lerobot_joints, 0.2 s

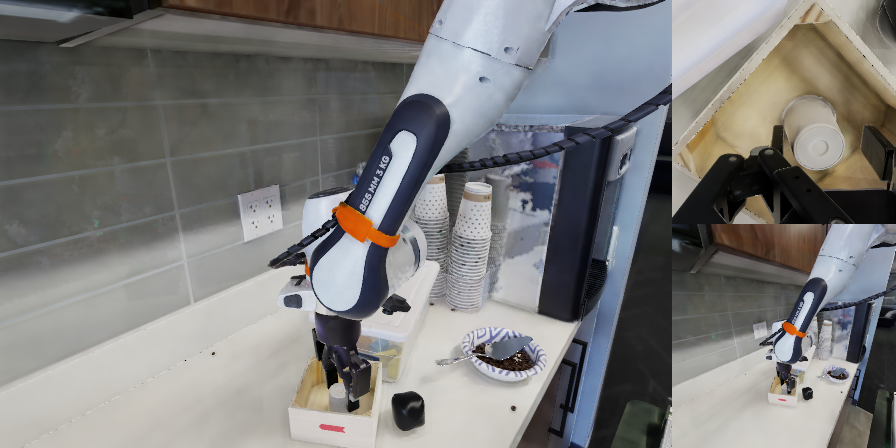R joints 12 19 -1 -138 2 155 -68, 473 105 51, -3 0 -100, -97 23 3, 58. Camera 100 469 526, 68 -66 -32, -71 -71 -4
{"j1.pos": 12.2, "j2.pos": 18.9, "j3.pos": -0.8, "j4.pos": -138.3, "j5.pos": 2.3, "j6.pos": 154.8, "j7.pos": -67.5, "grip.pos": 66}

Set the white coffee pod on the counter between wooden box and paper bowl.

{"j1.pos": 12.0, "j2.pos": 20.2, "j3.pos": -0.7, "j4.pos": -138.4, "j5.pos": 2.5, "j6.pos": 157.5, "j7.pos": -67.8, "grip.pos": 66}
